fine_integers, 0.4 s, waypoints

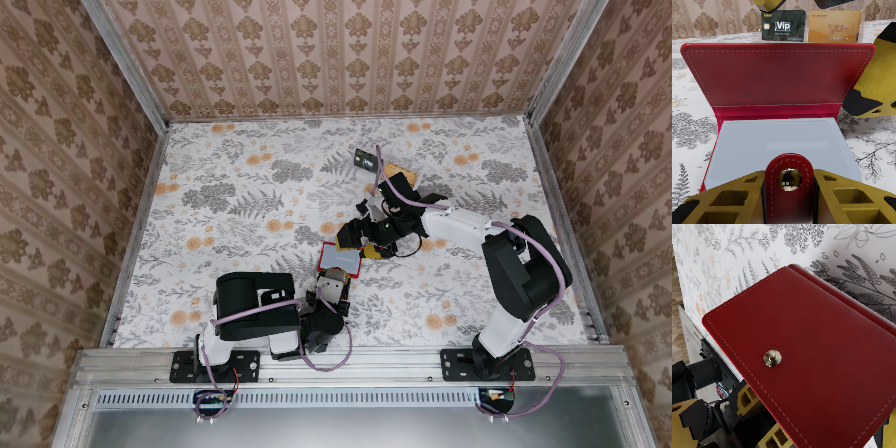R 247 -14 91, -12 75 -65, 12 -64 -76, 86. L 205 27 43, 95 -26 -18, -27 -96 -2, 21. Camera -166 -1 954, 49 3 -87, 0 -100 -3
24737,-1362,9114,-22761,-2005,695,8560,20545,2693,4310,22721,-3320,19030,2057

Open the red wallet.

25424,-806,10131,-22442,-2250,581,9380,20371,2443,4034,22812,-3566,18745,0
